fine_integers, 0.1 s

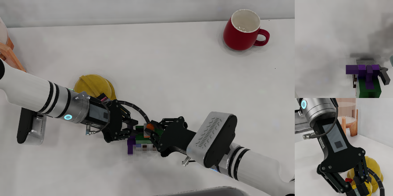R 337 -21 109, 57 64 -51, 75 -67 -1, 15. L 345 25 110, -8 -69 -72, 99 -11 -1, 17. Camera 98 21 775, 43 -5 -90, -12 -99 0
33659,-2128,10853,-22133,-9826,-12545,1523,34483,2461,10976,18839,16914,-7635,1669

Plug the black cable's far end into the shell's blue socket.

33653,-2110,10855,-22135,-9805,-12544,0,35357,4395,12705,18364,18136,-6968,1816
